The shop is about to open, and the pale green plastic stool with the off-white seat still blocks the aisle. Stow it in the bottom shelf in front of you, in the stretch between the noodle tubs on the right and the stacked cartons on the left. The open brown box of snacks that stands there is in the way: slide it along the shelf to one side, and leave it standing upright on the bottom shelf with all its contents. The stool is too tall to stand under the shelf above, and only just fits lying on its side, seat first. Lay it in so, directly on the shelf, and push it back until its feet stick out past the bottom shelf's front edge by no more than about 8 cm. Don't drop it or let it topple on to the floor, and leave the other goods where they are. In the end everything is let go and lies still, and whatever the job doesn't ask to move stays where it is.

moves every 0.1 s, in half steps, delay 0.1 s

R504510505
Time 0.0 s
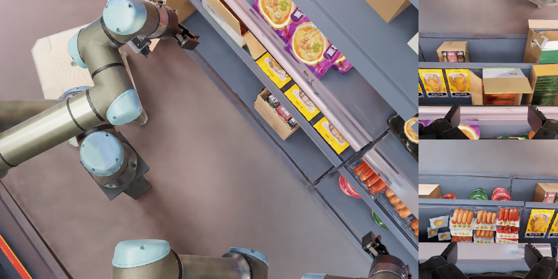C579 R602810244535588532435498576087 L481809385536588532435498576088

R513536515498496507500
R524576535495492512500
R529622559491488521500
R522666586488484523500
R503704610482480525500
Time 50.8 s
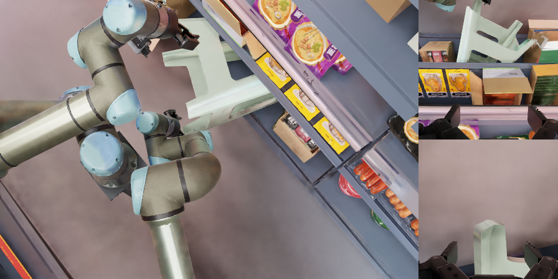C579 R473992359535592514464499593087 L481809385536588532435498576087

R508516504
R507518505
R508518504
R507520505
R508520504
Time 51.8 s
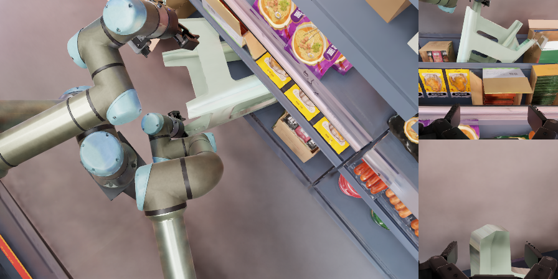C579 R476999360535592514464499593087 L481809385536588532435498576087

R509520505
R509520505
R508520504
R508520506
R507516505
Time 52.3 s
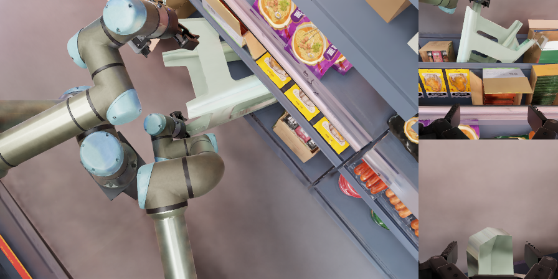C579 R478999360535592514464499593087 L481809385536588532435498576087

R504506505
R501496502
R501494502502498499460
R500494503503498500460
R501494504503498500460
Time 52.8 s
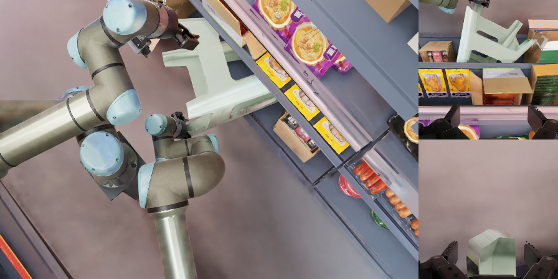C579 R479999360535592515463499593078 L481809385536588532435498576087

R498496504500500500460
R500496503500500500460
R500496503500500500460
R501498502501500502460
R500498503
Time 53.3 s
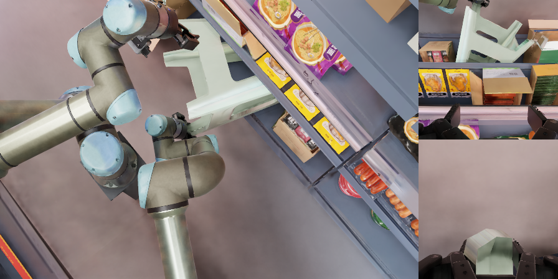C579 R479999361535592515463499593055 L481809385536588532435498576087

hold
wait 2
R500494500
R500492500
R508492501500498500490
R515498503500494500490
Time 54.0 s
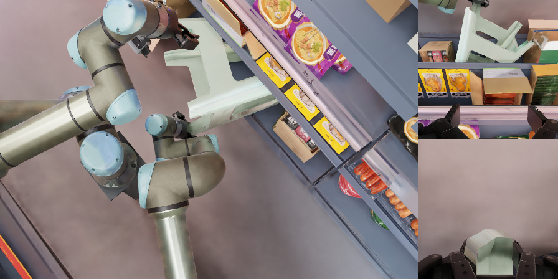C579 R479999361535592515463499593055 L481809385536588532435498576087

R524500504500492500490
R523500502500492500490
R523500502500494500490
R523500502500492500490
R523502502500492500490
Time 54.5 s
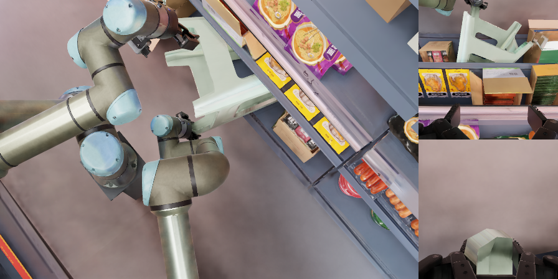C579 R483999361534592517458498591055 L481809385536588532435498576087

R520502502500492500490
R518502503
R520502502499494498490
R521502500499492498490
R523502499499492498490
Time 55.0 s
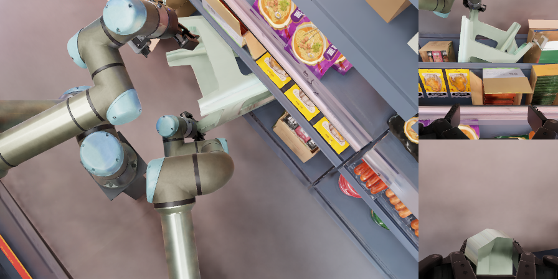C579 R488999362534592519454499589055 L481809385536588532435498576087

R523504499500492500490
R524504501500492500490
R524504501498492501490
R520504499498494501490
R519504497498494501490
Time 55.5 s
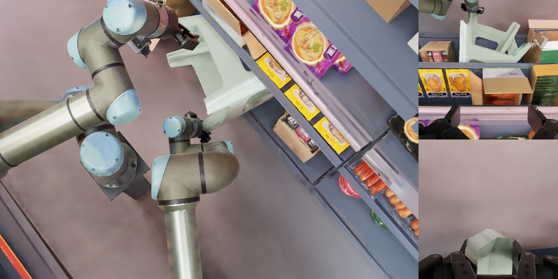C579 R493999363532592521448499586055 L481809385536588532435498576087

R520502499500494500490
R521502500500492500490
R523502502500492500490
R523502502500492500490
R523504499500492500490
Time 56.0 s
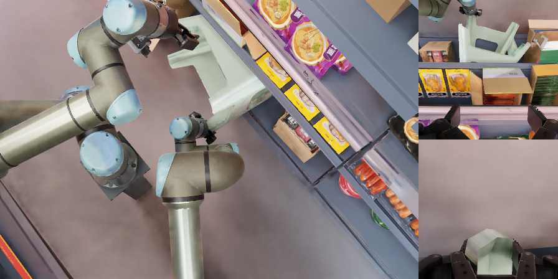C579 R497999364531592523444498583055 L481809385536588532435498576087

R523504499500492500490
R520506499498494501490
R519506497497494500490
R520506496497494500490
R523506496499492498490
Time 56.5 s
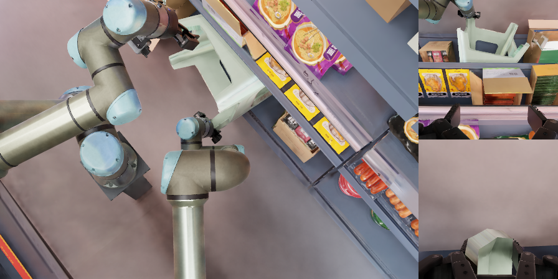C579 R502999364530592524440498580055 L481809385536588532435498576087

R523506499500492500490
R523506499500492500490
R522506498498492501490
R522506498498492501490
R519506497498494501490
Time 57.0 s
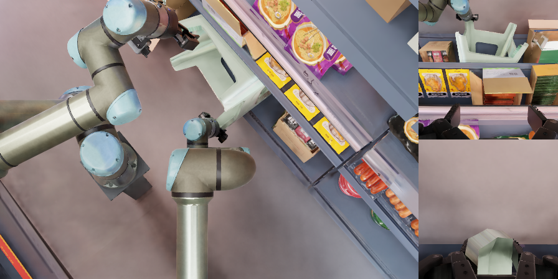C579 R507999365528592526435498576055 L481809385536588532435498576087

R519506497500494500490
R519506497500494500490
R522506498499492498490
R522506498499492498490
R522506498498492501490
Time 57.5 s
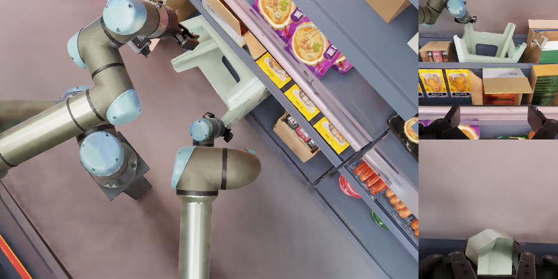C579 R511999366527592528431498573055 L481809385536588532435498576087

R522506498498492501490
R523506499498492501490
R518504500500494500490
R518504500500496500490
R518506500500496500490
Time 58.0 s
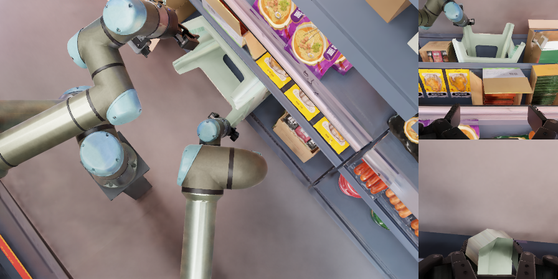C579 R516999366525592529428498569055 L481809385536588532435498576087

R521506503
R522506505500494500490
R519506505
R521506503497494500490
R519506505
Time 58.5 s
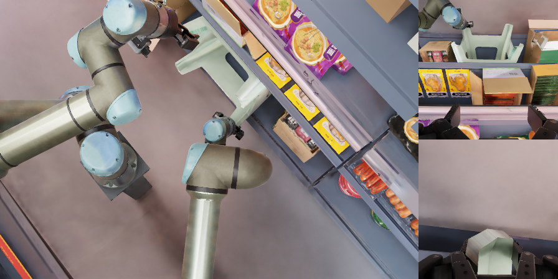C579 R521999368525592530425498566055 L481809385536588532435498576087

R517506501498496501490
R512508505
R514510507
R515514508
R516512507
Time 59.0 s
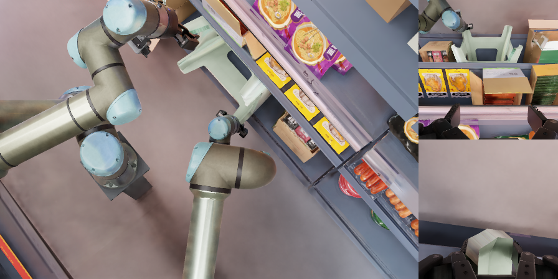C579 R524999370524592531424498565054 L481809385536588532435498576087

R508512501
R507508502
R507508502
R509506505
R511506504
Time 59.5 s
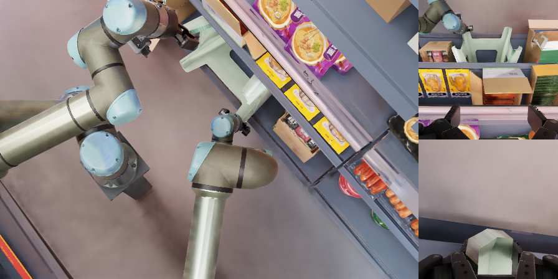C579 R526999372524592531424498565054 L481809385536588532435498576087

R510506502
R506506500
R506506500
R506506500
R507506502
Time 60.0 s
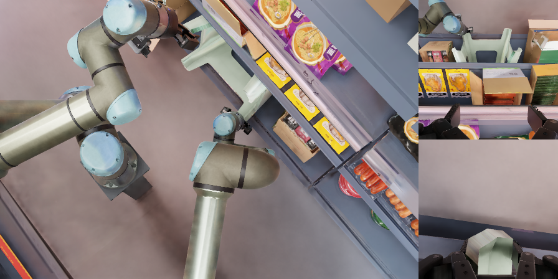C579 R528999373524592530424498565054 L481809385536588532435498576087

R506506500
R506506500
R506506500
R506504500
R506504500
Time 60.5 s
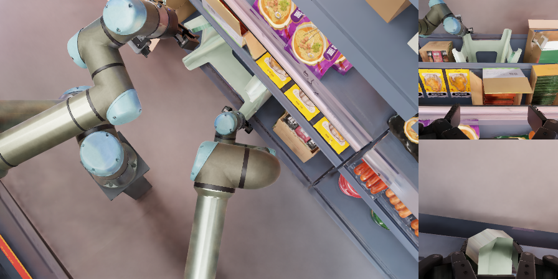C579 R529999374523592530424498565054 L481809385536588532435498576087

R506504500
R507504502
R507504502
R508504501
R508504501
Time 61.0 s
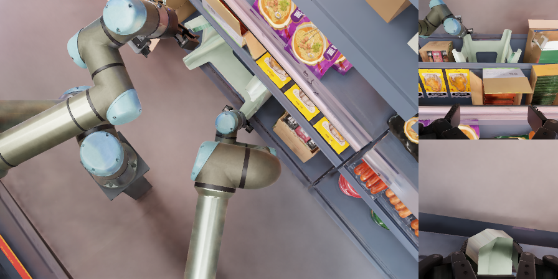C579 R530999375523592530424498565055 L481809385536588532435498576087

R508504501
R506502500499500498520
R504502499499500498519
R504500499499500498519
R500500500500500500514
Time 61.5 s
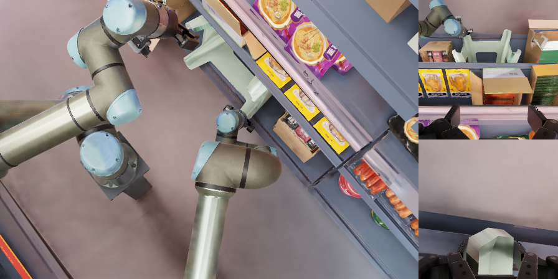C579 R531999375524592530424499565066 L481809385536588532435498576087

R499500498
hold
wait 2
R484472484500500500513
R470440473500500500513
R456416463500500500513
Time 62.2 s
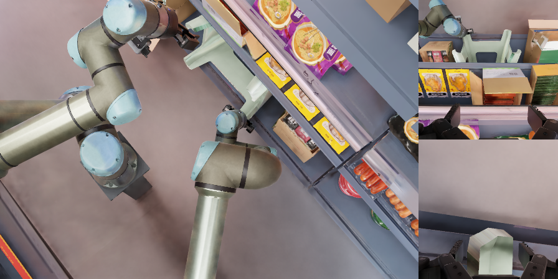C579 R529999374524592530424499565080 L481809385536588532435498576087

R458416465
R458418465
R458416465
R456416466
R456416463
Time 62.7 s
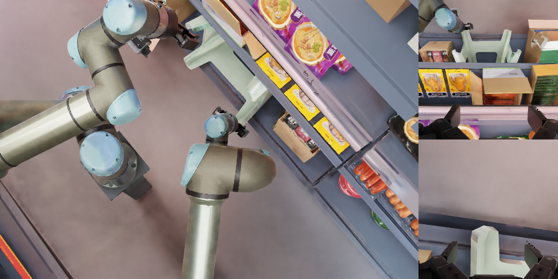C579 R520984366524592530424499565087 L481809385536588532435498576087

R472446476
R488478489
hold
R499504498
R499504496
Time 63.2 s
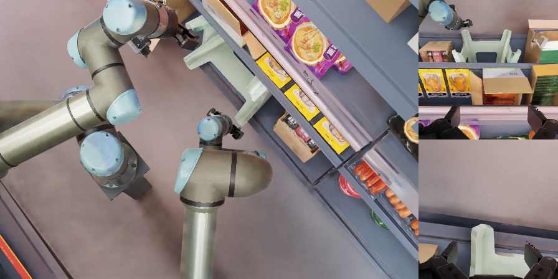C579 R516975362524592531424498565087 L481809385536588532435498576087

R500504497
R500504497
R500504497
hold
hold
hold
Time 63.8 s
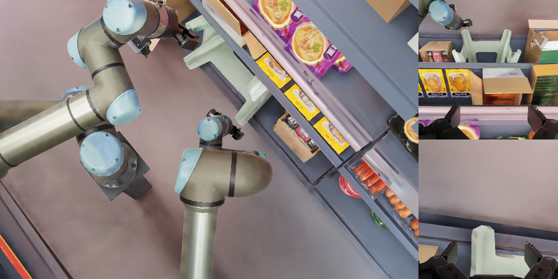C579 R516975362524592530424499565087 L481809385536588532435498576087

hold
hold
hold
hold
hold
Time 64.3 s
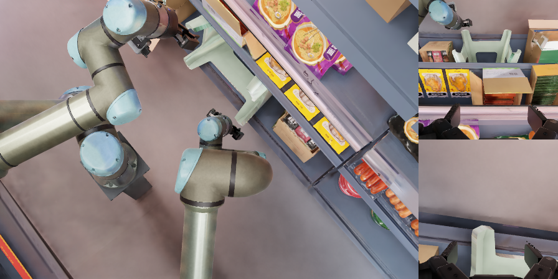C579 R516975362524592530424499565087 L481809385536588532435498576087

hold
hold
hold
hold
hold
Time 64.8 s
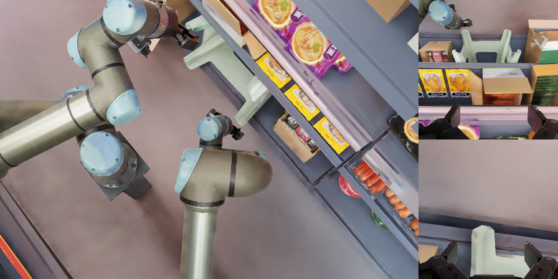C579 R516975362524592530424499565087 L481809385536588532435498576087

done
